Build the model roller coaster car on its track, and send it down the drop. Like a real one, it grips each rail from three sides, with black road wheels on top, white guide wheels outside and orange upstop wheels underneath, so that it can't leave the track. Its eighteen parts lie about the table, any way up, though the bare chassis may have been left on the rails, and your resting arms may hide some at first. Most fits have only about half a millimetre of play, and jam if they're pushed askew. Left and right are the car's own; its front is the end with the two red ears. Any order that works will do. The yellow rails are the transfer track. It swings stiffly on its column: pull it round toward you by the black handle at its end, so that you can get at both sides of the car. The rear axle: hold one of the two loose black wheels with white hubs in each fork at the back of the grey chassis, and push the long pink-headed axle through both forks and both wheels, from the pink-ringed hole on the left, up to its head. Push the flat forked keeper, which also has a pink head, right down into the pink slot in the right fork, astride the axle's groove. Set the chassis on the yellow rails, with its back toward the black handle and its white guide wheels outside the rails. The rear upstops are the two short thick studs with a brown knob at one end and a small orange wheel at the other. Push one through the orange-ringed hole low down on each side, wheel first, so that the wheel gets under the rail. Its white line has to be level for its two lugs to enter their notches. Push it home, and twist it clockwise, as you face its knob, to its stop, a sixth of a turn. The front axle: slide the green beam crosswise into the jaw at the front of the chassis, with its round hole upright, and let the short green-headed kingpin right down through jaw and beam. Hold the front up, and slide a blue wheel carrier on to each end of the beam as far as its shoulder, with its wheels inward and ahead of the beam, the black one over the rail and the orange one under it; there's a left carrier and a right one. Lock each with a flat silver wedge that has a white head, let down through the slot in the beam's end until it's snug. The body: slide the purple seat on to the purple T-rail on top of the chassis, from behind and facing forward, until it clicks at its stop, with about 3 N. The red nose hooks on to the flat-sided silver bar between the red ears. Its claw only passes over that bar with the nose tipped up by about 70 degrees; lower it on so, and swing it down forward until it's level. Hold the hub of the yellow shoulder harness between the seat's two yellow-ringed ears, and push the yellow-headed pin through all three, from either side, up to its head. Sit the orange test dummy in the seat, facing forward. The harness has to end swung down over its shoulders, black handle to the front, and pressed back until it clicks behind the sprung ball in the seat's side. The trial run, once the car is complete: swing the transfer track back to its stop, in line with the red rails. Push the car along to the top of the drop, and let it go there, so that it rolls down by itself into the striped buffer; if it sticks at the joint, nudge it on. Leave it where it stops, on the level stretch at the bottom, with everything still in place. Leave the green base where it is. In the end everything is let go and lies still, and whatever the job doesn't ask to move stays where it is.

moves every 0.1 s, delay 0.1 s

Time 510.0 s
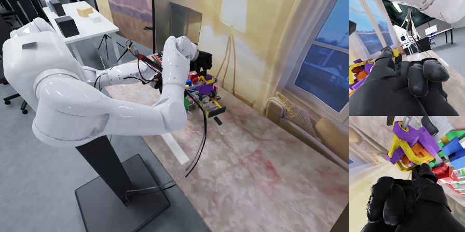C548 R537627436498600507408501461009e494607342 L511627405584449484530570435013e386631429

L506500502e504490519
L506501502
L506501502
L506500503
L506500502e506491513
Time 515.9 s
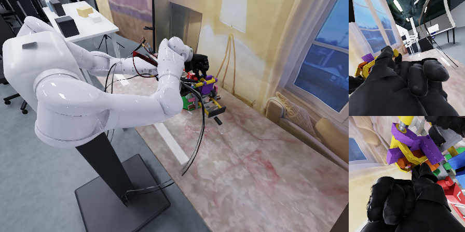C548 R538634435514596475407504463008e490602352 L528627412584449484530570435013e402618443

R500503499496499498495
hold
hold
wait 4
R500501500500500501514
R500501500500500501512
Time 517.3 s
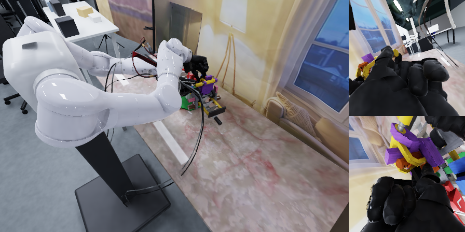C548 R538635435516594471407504463014e490601353 L528627412584449484530570435012e402618443

R497483506500500500506
R496473509501499500509
R496468509500500500507
R497478507
R499492504
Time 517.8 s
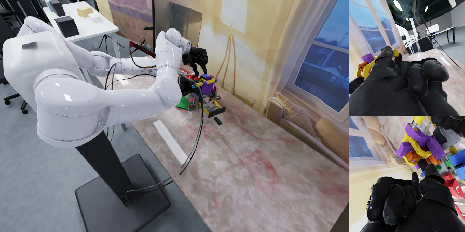C548 R536625438516594471407504463024e489597356 L528627412584449484530570435012e402618443

hold
hold
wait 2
L502500501
L503500501
L505500502
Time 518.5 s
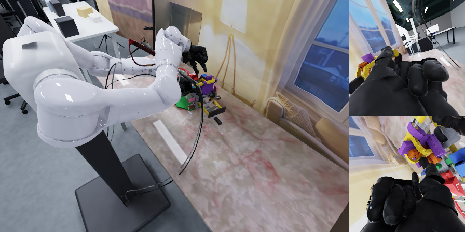C548 R536624438516594471407504463024e489596357 L528627412584449484530570435012e402618443

L506500503
L506501503
L506502503
L504502503
L502502502e501495504
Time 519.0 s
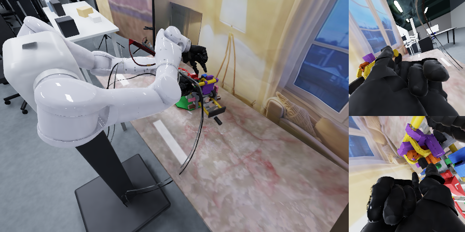C548 R536624438516594471407504463024e489596357 L530627413584448484530569434012e404617443

L501502501e500496504
L500502502
L500502502
L500502502
L500502501
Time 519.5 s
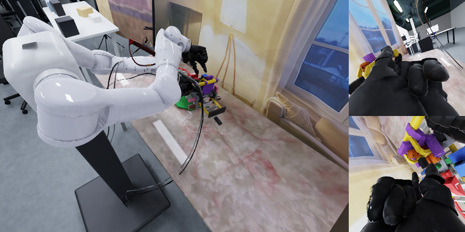C548 R536624438516594471407504463024e489596357 L531627413584448484530569434012e405616443

L500502501
hold
hold
L500501501500500500515
L500501500500500500516
L500501500500500500509
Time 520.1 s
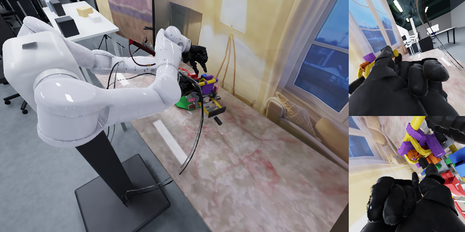C548 R536624438516594471407504463024e489596357 L531627413584449484530570435017e405616444

hold
hold
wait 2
L492502497500500500505
L485503496500500500505
L488503497
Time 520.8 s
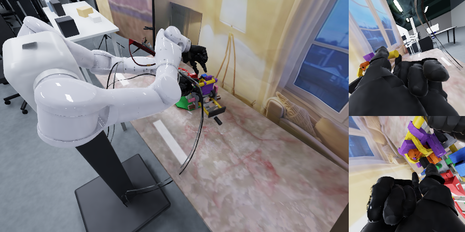C548 R536624438516594471407504463024e489596357 L528628412584449484530570435026e403617444

L490501498
L490500498
L490501499
L491500499
L492500499
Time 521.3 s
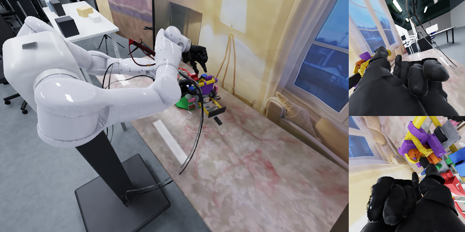C548 R536624438516594471407504463025e489596357 L524629411584449484530570435026e398618445

L493500499
L493500499
L494500500
L496500500
hold
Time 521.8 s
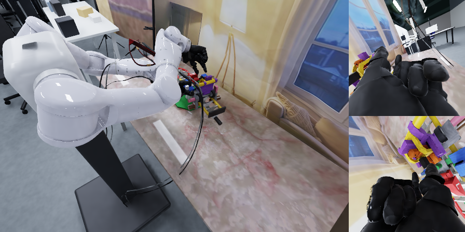C548 R536624438516594471407504463025e489596357 L520630410584449484530570435026e394619445

hold
L500498501
L500498501
L500499501
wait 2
R497492487503501504491 L490500506
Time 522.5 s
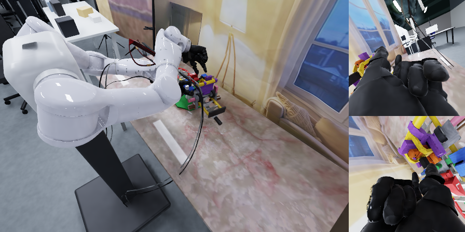C548 R536624438516594471407504463025e490596357 L520630410584449484530570435026e393619446

R494483475505502508491 L479500511
R496479470506502509500 L474501513
R497487482504501505500 L483500507
R497487482504501505492 L483500506
R494484475504502508492 L477499509
